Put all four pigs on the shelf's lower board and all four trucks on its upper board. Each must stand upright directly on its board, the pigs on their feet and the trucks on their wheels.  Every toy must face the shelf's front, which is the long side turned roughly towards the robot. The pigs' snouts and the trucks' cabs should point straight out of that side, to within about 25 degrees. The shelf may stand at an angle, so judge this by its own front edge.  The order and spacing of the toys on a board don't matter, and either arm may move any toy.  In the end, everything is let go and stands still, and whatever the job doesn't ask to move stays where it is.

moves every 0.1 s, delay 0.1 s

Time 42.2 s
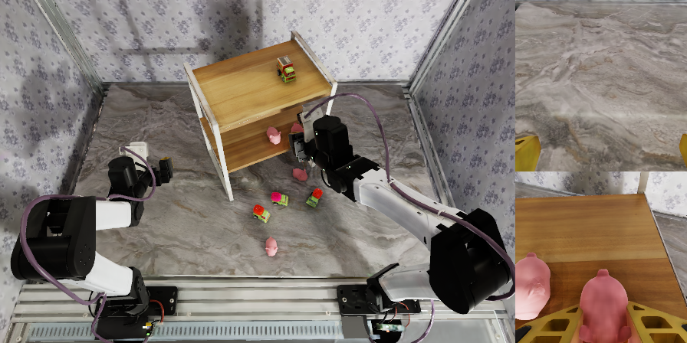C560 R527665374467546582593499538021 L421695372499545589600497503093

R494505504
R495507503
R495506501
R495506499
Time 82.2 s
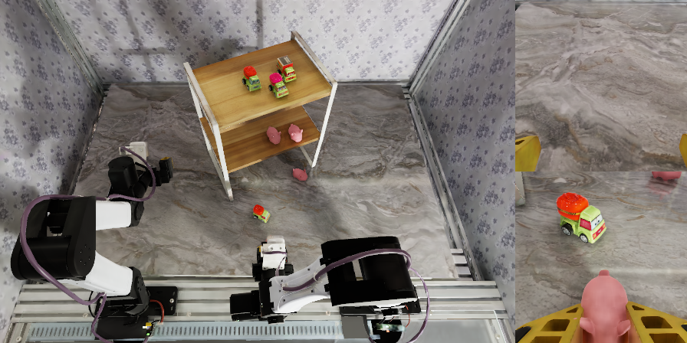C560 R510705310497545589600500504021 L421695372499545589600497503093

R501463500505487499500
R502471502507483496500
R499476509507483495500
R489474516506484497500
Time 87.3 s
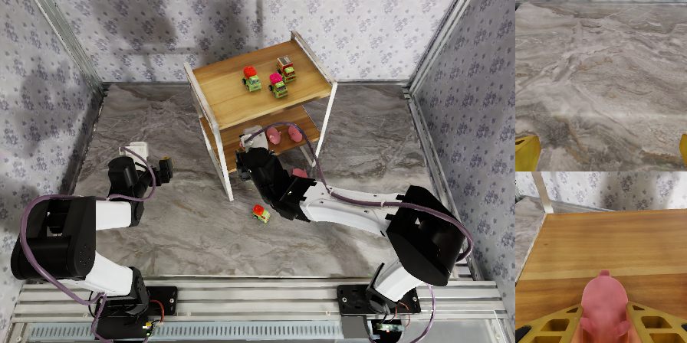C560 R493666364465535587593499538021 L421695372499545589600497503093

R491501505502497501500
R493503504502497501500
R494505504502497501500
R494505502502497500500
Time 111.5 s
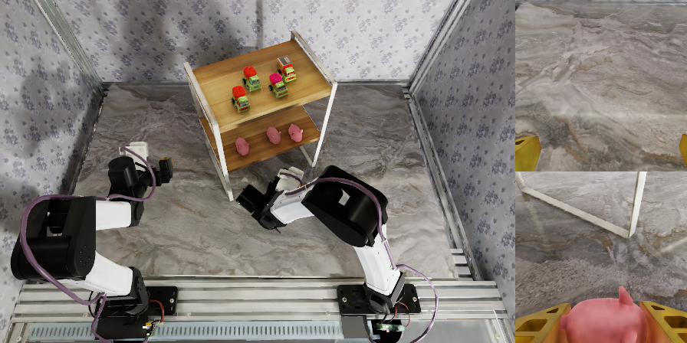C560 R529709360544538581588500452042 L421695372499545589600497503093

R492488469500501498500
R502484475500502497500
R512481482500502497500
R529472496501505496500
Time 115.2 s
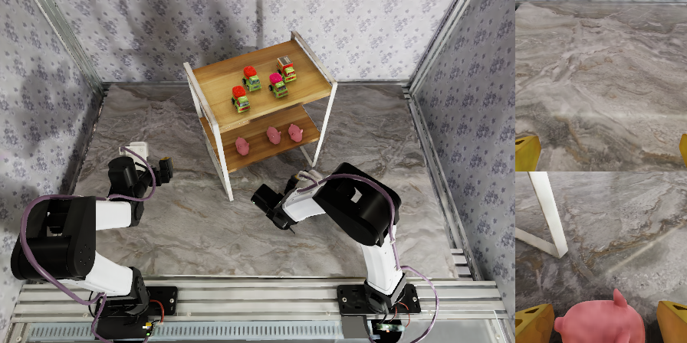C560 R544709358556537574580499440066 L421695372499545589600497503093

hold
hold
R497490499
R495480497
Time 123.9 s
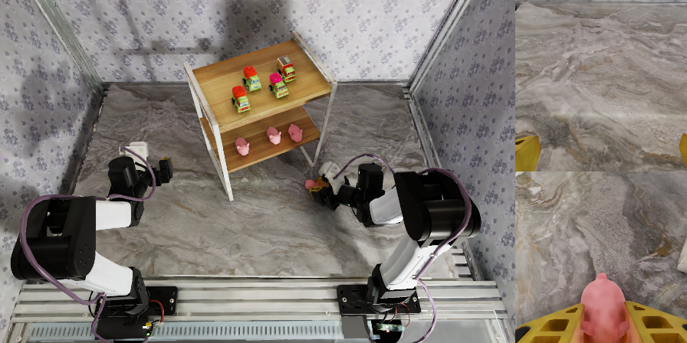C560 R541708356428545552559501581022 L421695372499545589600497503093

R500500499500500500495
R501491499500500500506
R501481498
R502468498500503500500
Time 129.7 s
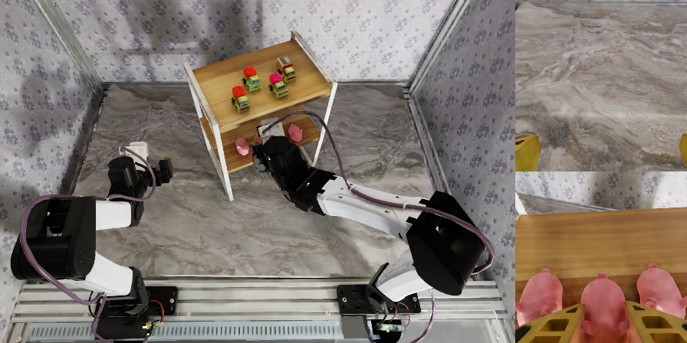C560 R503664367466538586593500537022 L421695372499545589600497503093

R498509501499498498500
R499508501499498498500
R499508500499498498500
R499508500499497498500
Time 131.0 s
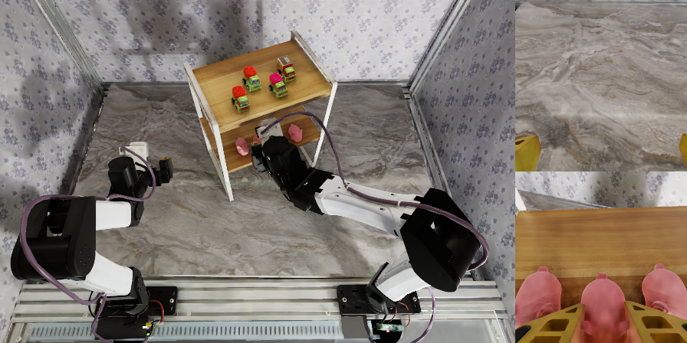C560 R502666367464538585592499539022 L421695372499545589600497503093

hold
hold
hold
R500500500500500500519
R500500500500500500519
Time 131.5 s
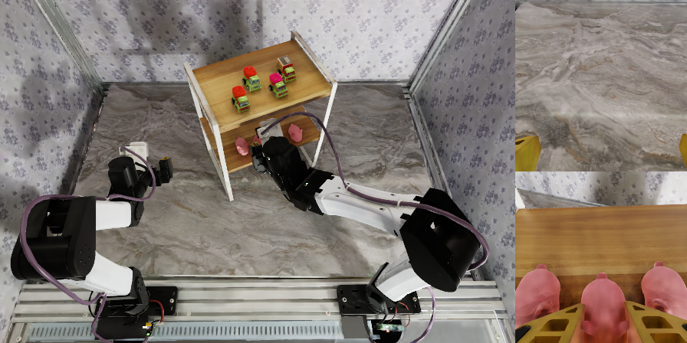C560 R502666367465539585592499539025 L421695372499545589600497503093

R500500500500500500511
hold
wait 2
R504498490
R508497480
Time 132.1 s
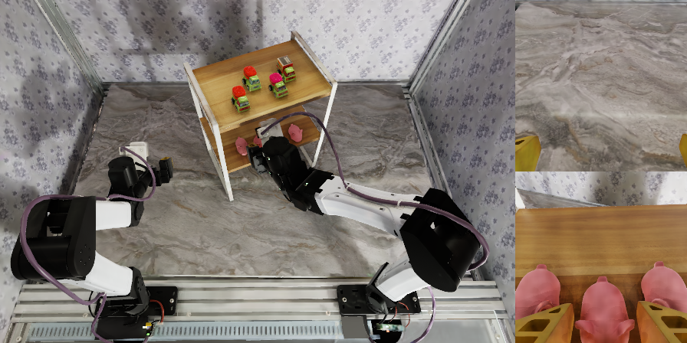C560 R502667367465539585592499539040 L421695372499545589600497503093

R516493463
R521482450
R526482447499501500500
R530487453496503499500
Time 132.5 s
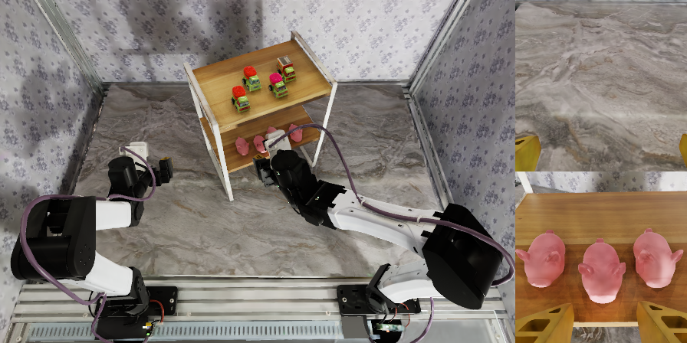C560 R507666357462538584591499541040 L421695372499545589600497503093

R548498463492506496500
R563509467489507493500
R579514472487507491500
R587515477485507491500
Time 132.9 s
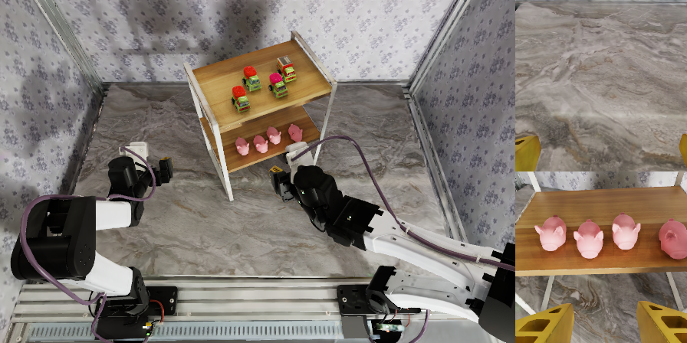C560 R519661345464540584592501539040 L421695372499545589600497503093

R587519479483505491500
R581523476482501490500
R569526473480498490500
R559526471480495491500
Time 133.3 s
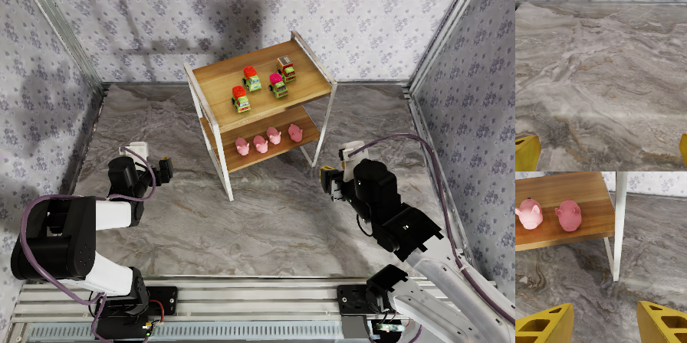C560 R551660344478548585597501524040 L421695372499545589600497503093

R547521470480493493500
R542511471482492496500
R534500473484491498500
R529495474486490499500
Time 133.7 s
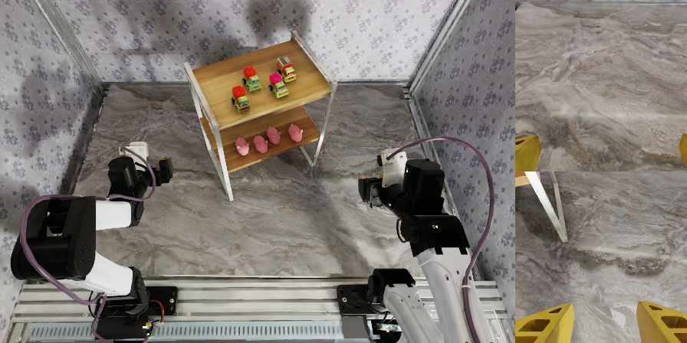C560 R574666339489563577599498515040 L421695372499545589600497503093

R517499477487489500500
R509501479488489501500
R496500483492489501500
R489496488495491502500
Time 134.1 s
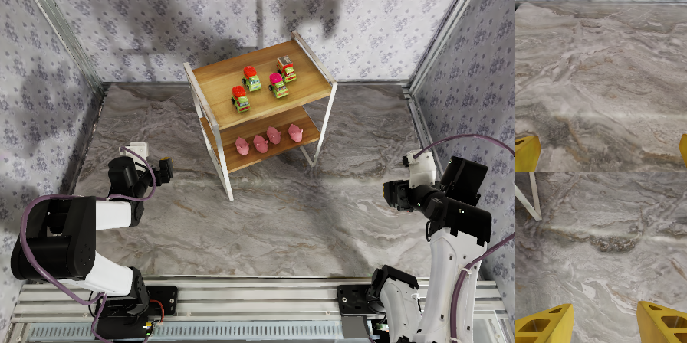C560 R586666335490572569599498516040 L421695372499545589600497503093

R487495490497493502500
R489494492498495503500
R490493493499496503500
R491493493499497503500
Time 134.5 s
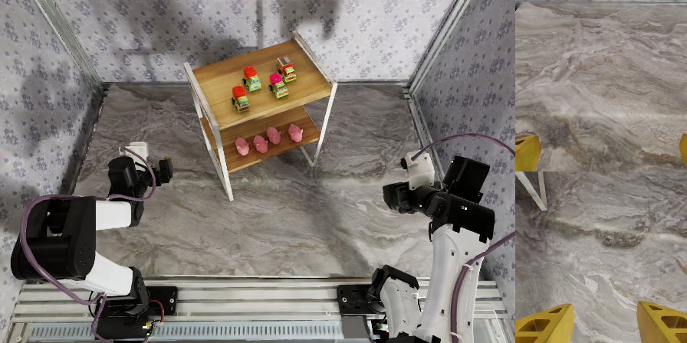C560 R585667333487574566598498521040 L421695372499545589600497503093

R492494494499498502500
R495498495
R497501496
R499501498
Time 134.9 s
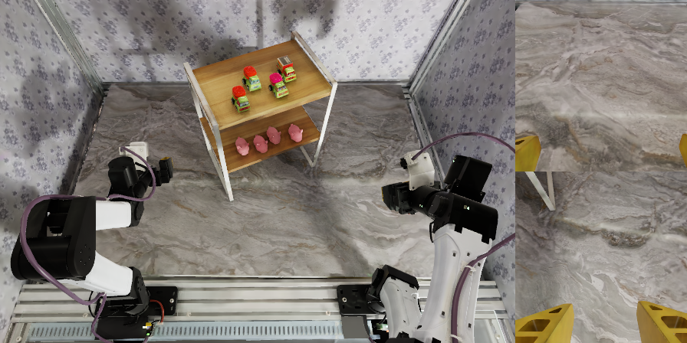C560 R583665332485574565597500523040 L421695372499545589600497503093

hold
hold
hold
hold
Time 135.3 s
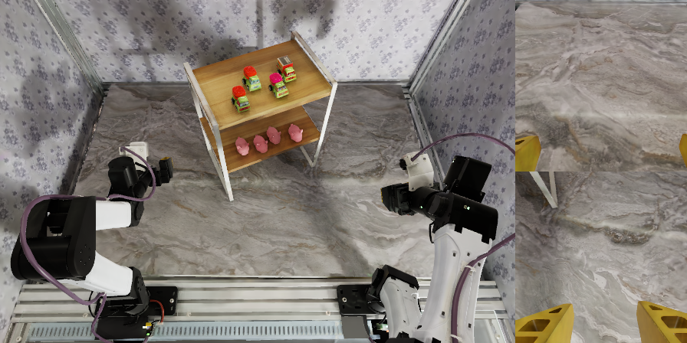C560 R583666332484575565597501523040 L421695372499545589600497503093

hold
hold
hold
hold
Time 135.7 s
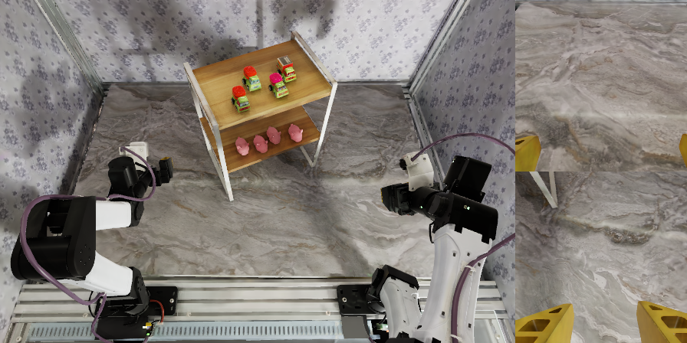C560 R583666332484575565597501523040 L421695372499545589600497503093

hold
hold
hold
hold
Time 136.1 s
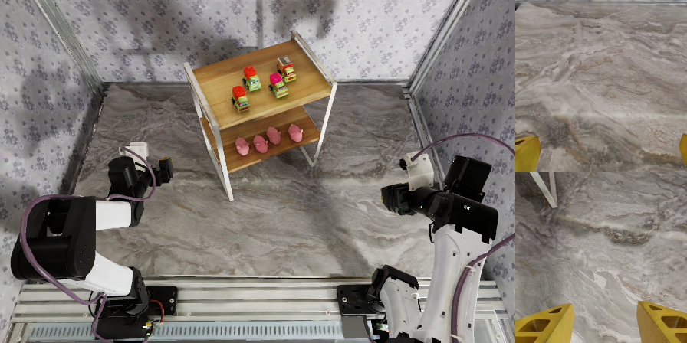C560 R583666332484575565597501523040 L421695372499545589600497503093

hold
hold
hold
hold
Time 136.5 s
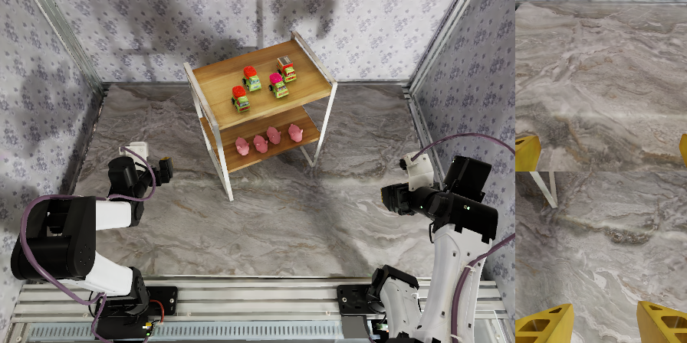C560 R583666332484575565597501523040 L421695372499545589600497503093

done
